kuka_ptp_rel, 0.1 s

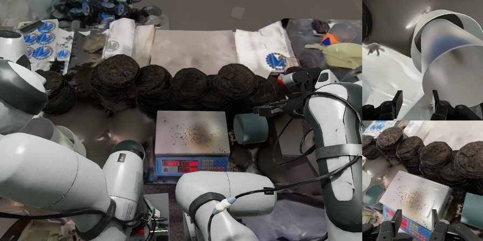R joints -6 -68 -47 -156 -6 109 -49, 258 -303 511, 46 43 -78, 38 -89 -26, 50. L joints 79 23 -41 -116 48 125 70, 403 587 320, -22 31 -92, -87 -48 4, 49. Camera -109 -3 1092, 50 -5 -87, -6 -100 3

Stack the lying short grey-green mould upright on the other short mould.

R: PTP_REL {A1 5.21, A2 1.92, A3 -6.29, A4 4.03, A5 -1.73, A6 -1.56, A7 -4.79}
R: GRIP(49.9)
L: PTP_REL {A1 0.18, A2 -0.85, A3 -0.20, A4 0.17, A5 -0.92, A6 -0.47, A7 0.82}
L: GRIP(50.3)
